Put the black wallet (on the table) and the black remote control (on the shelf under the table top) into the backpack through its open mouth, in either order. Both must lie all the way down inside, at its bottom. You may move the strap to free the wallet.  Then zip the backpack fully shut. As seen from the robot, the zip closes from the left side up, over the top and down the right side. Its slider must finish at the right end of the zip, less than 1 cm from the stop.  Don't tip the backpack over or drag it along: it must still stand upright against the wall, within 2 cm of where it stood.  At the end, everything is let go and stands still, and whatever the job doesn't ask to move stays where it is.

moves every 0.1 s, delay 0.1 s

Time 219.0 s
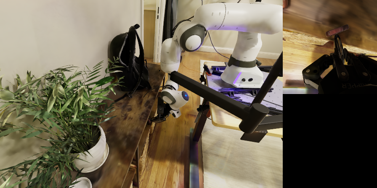C539 R534720449459587527511475596022e558552432

R499498502
R500498501
R502498501
R502498500
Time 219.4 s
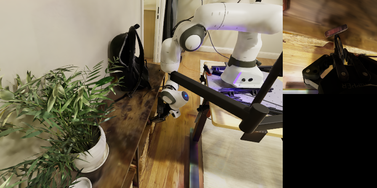C539 R533720450458587528513476596022e558552433

R502498500
hold
hold
hold
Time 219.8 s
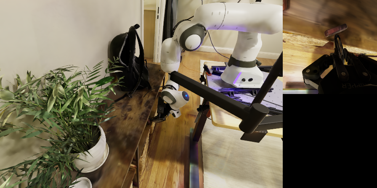C539 R534720450458587528513476596022e558551433

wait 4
R502500501
R504500502501500501490
R508498505503500503490
R511495508504500504490
